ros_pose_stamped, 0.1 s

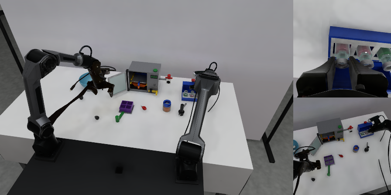R 566 -365 57, 46 10 -88, -19 98 1, 22. L 353 164 143, 21 -5 -98, 7 100 -4, 86. Camera -498 -229 888, 75 13 -65, 18 -98 0
right_pose: {position: {x: 0.5659, y: -0.3648, z: 0.0572}, orientation: {x: -0.093, y: 0.966, z: 0.028, w: 0.241}}
right_gripper: {position: 0.0216}
left_pose: {position: {x: 0.3526, y: 0.1636, z: 0.1431}, orientation: {x: 0.032, y: 0.993, z: -0.022, w: 0.108}}
left_gripper: {position: 0.0856}

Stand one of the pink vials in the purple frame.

right_pose: {position: {x: 0.5727, y: -0.3656, z: 0.0802}, orientation: {x: -0.093, y: 0.962, z: 0.025, w: 0.257}}
right_gripper: {position: 0.0153}
left_pose: {position: {x: 0.3634, y: 0.2053, z: 0.1535}, orientation: {x: 0.022, y: 0.989, z: -0.032, w: 0.145}}
left_gripper: {position: 0.0864}
